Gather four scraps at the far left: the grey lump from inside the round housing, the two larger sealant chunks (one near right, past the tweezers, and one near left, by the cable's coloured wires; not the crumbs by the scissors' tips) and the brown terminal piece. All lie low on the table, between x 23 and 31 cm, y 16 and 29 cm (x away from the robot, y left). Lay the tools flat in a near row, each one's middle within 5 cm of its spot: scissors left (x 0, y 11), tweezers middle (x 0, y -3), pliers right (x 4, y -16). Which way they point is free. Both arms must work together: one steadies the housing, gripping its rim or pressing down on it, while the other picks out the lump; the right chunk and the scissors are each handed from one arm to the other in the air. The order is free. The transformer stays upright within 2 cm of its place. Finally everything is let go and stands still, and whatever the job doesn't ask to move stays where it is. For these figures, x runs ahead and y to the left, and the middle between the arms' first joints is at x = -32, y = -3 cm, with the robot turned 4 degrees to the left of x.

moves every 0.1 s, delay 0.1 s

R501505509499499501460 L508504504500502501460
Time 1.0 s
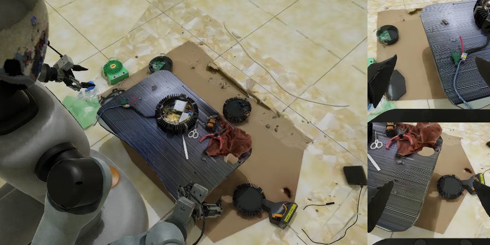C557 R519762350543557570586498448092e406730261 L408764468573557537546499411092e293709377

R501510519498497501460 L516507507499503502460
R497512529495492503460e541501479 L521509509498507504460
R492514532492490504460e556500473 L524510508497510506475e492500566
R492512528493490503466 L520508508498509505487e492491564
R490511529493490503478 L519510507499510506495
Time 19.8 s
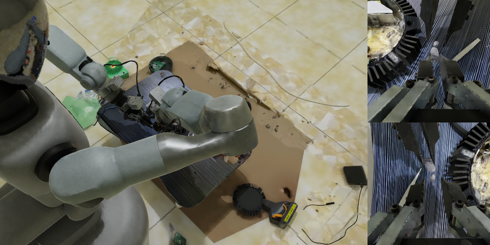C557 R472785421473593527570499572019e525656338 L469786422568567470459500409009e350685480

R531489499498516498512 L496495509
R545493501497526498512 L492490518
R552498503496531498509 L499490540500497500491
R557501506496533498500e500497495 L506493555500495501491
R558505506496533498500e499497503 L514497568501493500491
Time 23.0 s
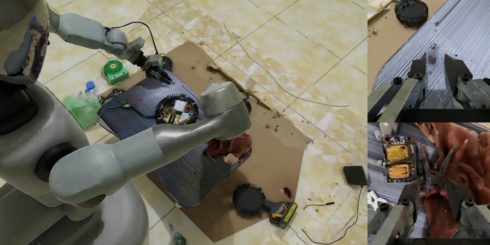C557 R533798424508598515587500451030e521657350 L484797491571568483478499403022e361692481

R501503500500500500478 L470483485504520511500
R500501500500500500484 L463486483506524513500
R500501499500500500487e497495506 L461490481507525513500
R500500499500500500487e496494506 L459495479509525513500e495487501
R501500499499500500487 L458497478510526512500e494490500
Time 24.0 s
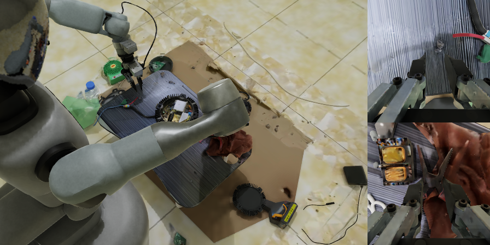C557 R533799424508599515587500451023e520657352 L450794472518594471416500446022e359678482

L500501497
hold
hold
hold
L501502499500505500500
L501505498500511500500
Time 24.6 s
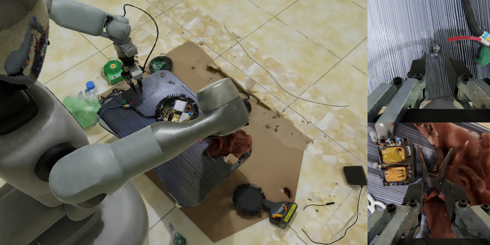C557 R534799424508599515587500451023e520656352 L450795471517594470413500450022e360679482

L501504499500509500500
L500505500500508500500
L500507499500510500500
L500507498500510501500
L500506499500506501500
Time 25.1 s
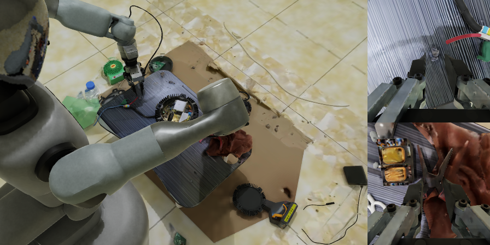C557 R534798424508599515587500451023e520656352 L451797470511594467406500467022e365680483

L501506500
L499507499501501500500
L500506499
L501505498
L501505498
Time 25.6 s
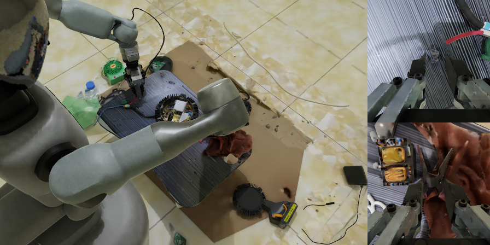C557 R534798424508599515587500451023e520656352 L451799469510594468405500469022e367681483

L500505500
L500505501
L501505501
L500500500
hold
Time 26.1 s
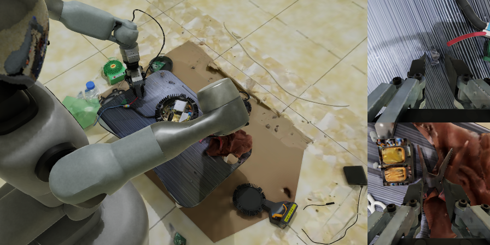C557 R534798424508599515587500451023e520656352 L451800469510594468405500469023e368681483

hold
hold
L500501501500500500477
L500502501500500500477
L501502501500500500485
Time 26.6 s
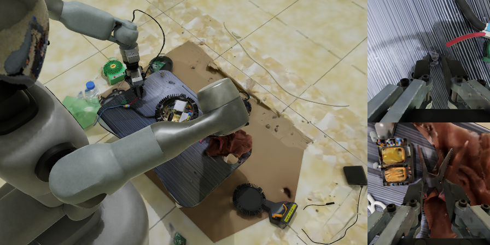C557 R534798424508599515587500451023e520656352 L451801469510594468405500470012e368681483

L500502500500500500491
L501501499500500500491
L501501499500500500491
R502491497 L502491505500498500491
R505482493501500500490 L503482511500496500491
R496476483502500501490 L520478526500488499491
R486476473502499503490 L538481537500481499491
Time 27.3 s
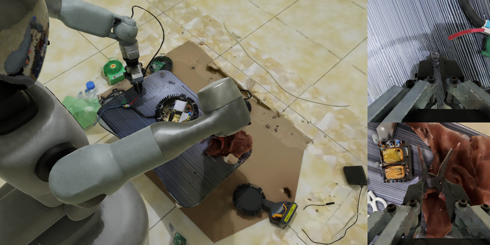C557 R535793422509598516587500451023e521653348 L452797472512594468407499464009e368681483

R467484465503499505490 L549490545500478500491
R457492461504500505490 L553497546500476500491e533520497
R447502457503499505490 L544509539501479500491e530526495
R446506459502498505490 L535517531500483499491
R446511462502498506490 L519517518500491500491
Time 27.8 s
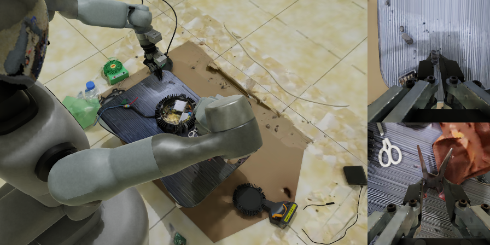C557 R519788405503597523587509452023e523646330 L475796491523594475426500433009e380686482

R448515464503499505490e509519466 L507513510500497500491
R459521471502500504490e510526474 L502506504
R466524479502500505490 L502502501
R484517491 L503498500
R492512494 L502498499
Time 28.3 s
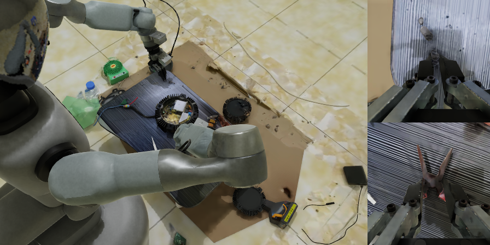C557 R500797392497596527587516453023e527653320 L478801495524594476430500429009e385691480

R497505499 L502498499
R499502500 L502498499
hold
hold
hold
R499500501500499500514 L500500500500500500517
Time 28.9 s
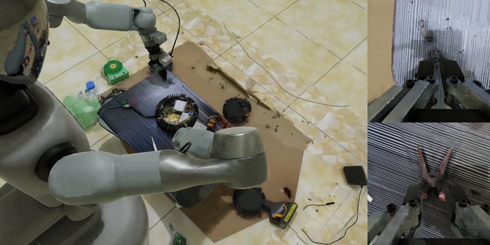C557 R499799391496596527587517453023e527655320 L478800494524594476430500429009e385690480

R499499501500499500513 L500500500500500500517
R500499500500500500510 L500499500500500500513
L500499500500500500505
R498490503501499499500 L500489498501498500500
R497482506501497498500 L500478495501497501500
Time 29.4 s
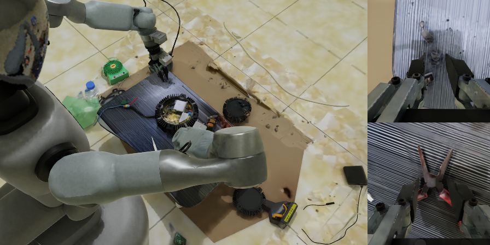C557 R499798392497596527587516454034e527654321 L478799495524594477431500428024e384689481

R490475521506489494466 L505468476501493501500
R485473534511482490466 L507464458502489502500
R476476544515479489476e500501511 L508471439502489503500
R474480549517478489495e502509513 L509478432501488503500
R473487547516479492500 L507487428501488503500
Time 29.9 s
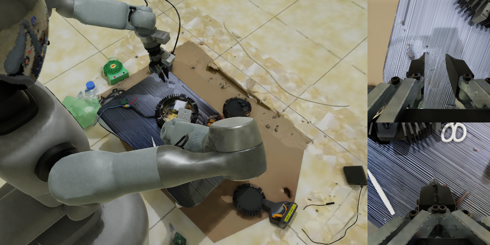C557 R493785411502588548599506485000e526652324 L482784475525596485450499414024e381678481

R476491544515481494500 L502493435503488505500
R486501530510488496500 L498503438504487507500e552440483
R493508518506493498500e503518507 L497509439504487507500e550463481
R497506508503497499500e503514500 L495516457503492505500e537485486
R500503501 L495520478501496503500
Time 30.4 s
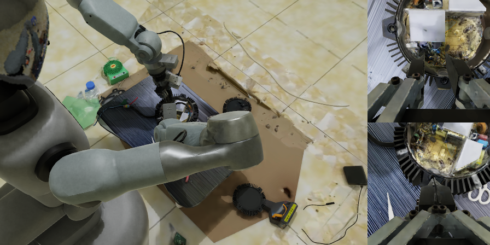C557 R485785425496579562600500506000e527657331 L485784445521598493469500405024e398657477

R501500500 L497514497501497501500
L499506498e506498497
Le504495497
hold
L498501499
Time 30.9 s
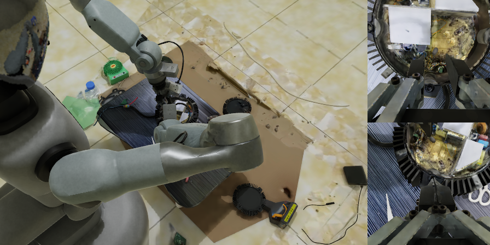C557 R485785425497578562600499506000e527658331 L484788445520598495472501404024e403657475

hold
hold
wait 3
R500503500
R499505499
R500505499
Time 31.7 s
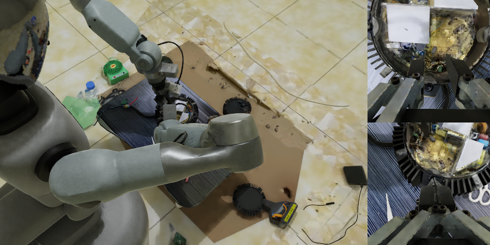C557 R485785425497578562600500506000e527659331 L484788445520598495472500404024e403657475

R500505500
R500505500
R500505500
R501505500
R501506500
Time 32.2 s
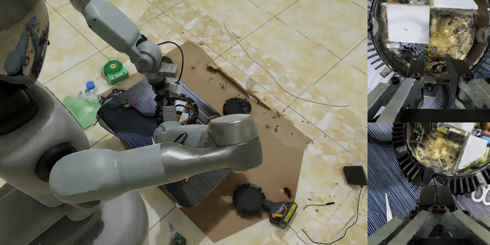C557 R485787425496578562600500506000e527660331 L484788445520598495472500404024e403657475

R500500500
R500500500500500500500
hold
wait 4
R500502500
R500502500
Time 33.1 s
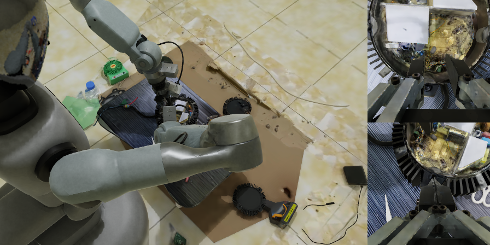C557 R485787426496578563600500506000e527660332 L484788445520598495472500404024e403657475

R500502499
R500502499
R500502499
R501502499
R501502499
R500502499
R500502499
R501503499
R501503499
R501502499
R501502499
R501502499
R501502499
R501502499
R501502499 L501503500
R501502499 L501505500
R501502499 L501506501e514489491
R501502499 L501506502e518485489
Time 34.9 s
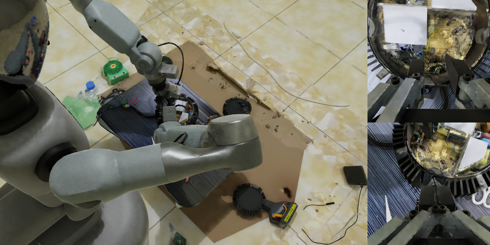C557 R485787426496577563600500506000e527661332 L484790444520598493472499404024e404657474

R501502499 L501506504
R501502499 L501506504
R501502499 L502506502e514492490
R501502499 L502506501e517489488
R501502499 L501505503
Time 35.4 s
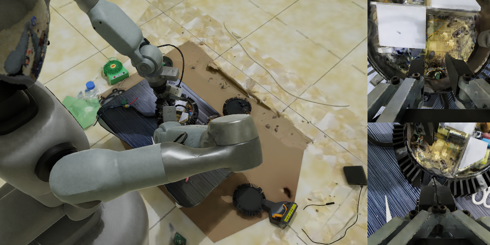C557 R485787426496577563600500506000e527661332 L485792444520598494471500404024e411653470

R501502499 L500504504
R501502499 L501504502
R501502499 L501504501e509496494
R500502499 L501504501e510495493
R501502499 L500503503
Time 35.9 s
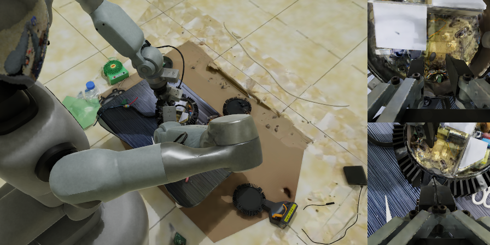C557 R485787426496577563600500506000e527661332 L485794444520598494471500404024e414651468

R501502499 L500500500
R500502499
R501502499
R501502499
R501502499 L500501501500500500475
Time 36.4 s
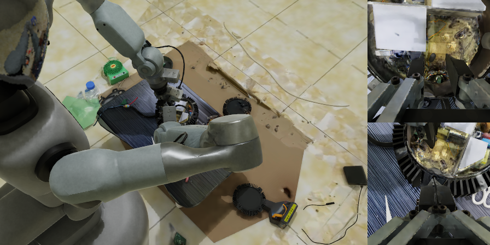C557 R485787426496577563600500506000e527661332 L485794444520598494472500404024e415650467

R501502499 L500502501500500500475
R501502499 L500502500500500500484
R501502499 L500501501500500500494
R501503499 L501501501500500500494
R501503499 L501501501500500500494
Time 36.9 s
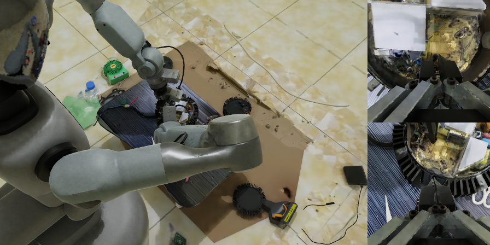C557 R485787426496577563600500506000e527661332 L485794444520598494472500404006e414649467

R501502499
R501502499
R501502499
R500502498
R500502498 L499494501
R501502499 L497487502
R501503499 L495478506
R500503498 L494474510
R501503499 L496479530
R501502499 L497486547
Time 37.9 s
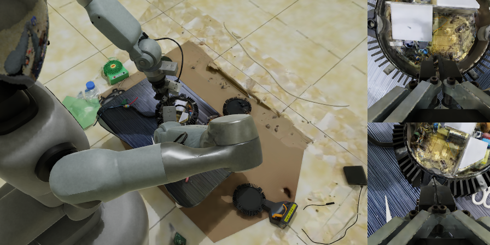C557 R485787426496577563600500506000e527661332 L483785448520598493470499405006e410645468

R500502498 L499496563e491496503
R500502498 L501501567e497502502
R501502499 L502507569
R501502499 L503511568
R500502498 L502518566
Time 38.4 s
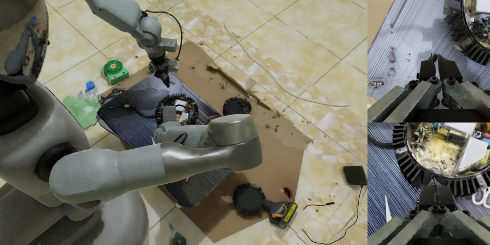C557 R485787426496577563600500506000e527661332 L483786476520598493470499405006e407646470

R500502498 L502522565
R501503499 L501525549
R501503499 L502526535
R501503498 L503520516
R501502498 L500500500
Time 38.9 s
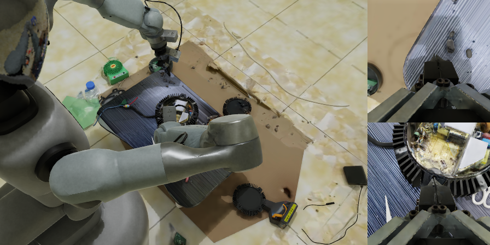C557 R485787426496577563600500506000e527661332 L483799499520598494472500404000e411661472

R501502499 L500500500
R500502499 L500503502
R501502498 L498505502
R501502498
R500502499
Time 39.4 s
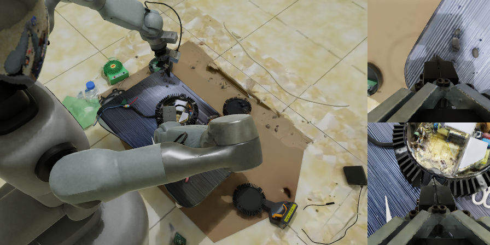C557 R485787426496577563600500506000e527661332 L483800499520598494472500404000e411661472

R500502499
R501503498
R501503498 L499492497500497500525
R501503499 L498484494500494500525
R501503498 L497482485499483500520
R501503498 L494486477499472500506
R501502499 L491492469499470500500
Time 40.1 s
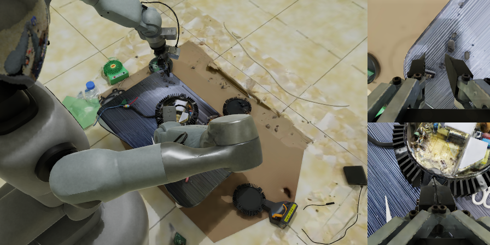C557 R485787426496577563600500506000e527661332 L483793497521598501498501400023e407656473

R501502498 L491495466498471501500
R501503498 L493503473498479501500e499494499
R500503498 L496508483499487500500e507497496
R501503498 L495507494500494501500
R501503498 L496503498
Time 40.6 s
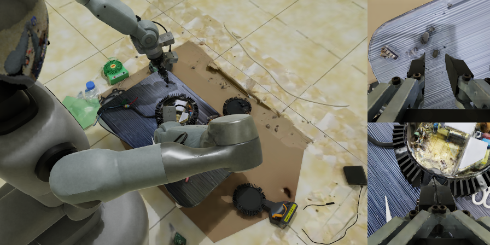C557 R485787426496577563600500506000e527661332 L480793487520598506532499405023e403653474

R500502498 L498502500
R501502498 L498502500
R501503498 L498501499
R500503498
R501502498
R501502498
R500502498
R500502498 L500503500
R501502498 L501506500
R501502498 L501506501
R500502498 L501505501e510498495
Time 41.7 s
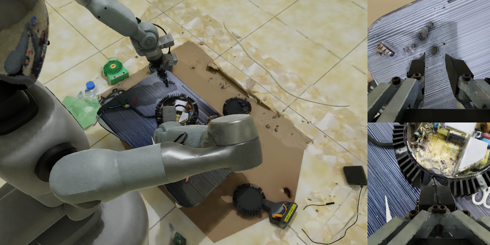C557 R485787426496577563600500506000e527661332 L480795486519598506532499405023e405654474

R500502498 L502506501e512497494
R501502498 L501505502
R501503498 L502505503
R500503498 L502506502
R501503498 L502506501
